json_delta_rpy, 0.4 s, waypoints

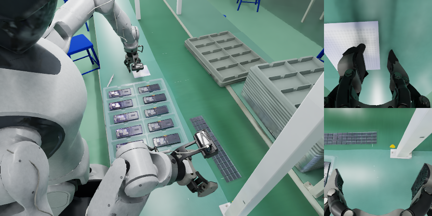R 448 -231 260, 79 15 -60, 16 -99 -3, 121. L 301 609 24, -1 0 -100, -100 -9 1, 33. Camera 270 -493 845, 13 67 -73, 98 -19 0

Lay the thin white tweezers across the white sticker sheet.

{"left": {"position": {"x": -59.0, "y": -19.1, "z": 28.4}, "rotation": {"roll": 0.0, "pitch": -0.1, "yaw": -10.1}, "grip": 0.29}}
